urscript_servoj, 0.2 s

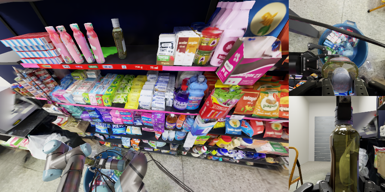R joints 150 -11 70 -240 -56 -180, 171 576 803, -7 100 0, 100 7 0, 52. L joints 127 -109 136 -116 -90 33, 168 584 923, 0 1 -100, -7 100 1, 34. Camera 80 -16 1773, 69 16 -70, 15 -99 -8
servoj([2.6254, -0.1837, 1.2257, -4.1890, -0.9818, -3.1397]) # right
rq_move(103) # right
servoj([2.2093, -1.9041, 2.3651, -2.0312, -1.5674, 0.5692]) # left
rq_move(155) # left

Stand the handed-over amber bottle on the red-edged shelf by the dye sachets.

servoj([2.6258, -0.1851, 1.2282, -4.1906, -0.9814, -3.1397]) # right
rq_move(219) # right
servoj([2.2166, -1.9093, 2.3510, -2.0081, -1.5738, 0.5763]) # left
rq_move(91) # left
